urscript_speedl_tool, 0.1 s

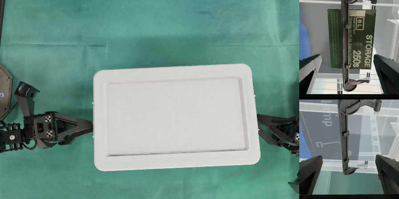R 233 692 78, -94 4 33, -4 -100 -1, 64. L -141 695 71, 99 4 16, 4 -100 2, 64. Camera 790, -1 98 18, 100 1 0

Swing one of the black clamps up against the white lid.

speedl(in_tool([0.000, 0.000, 0.000, 0.00, 0.00, 0.00]), a=5) # right
rq_move(13) # right
speedl(in_tool([0.000, 0.000, 0.000, 0.00, 0.00, 0.00]), a=5) # left
rq_move(15) # left
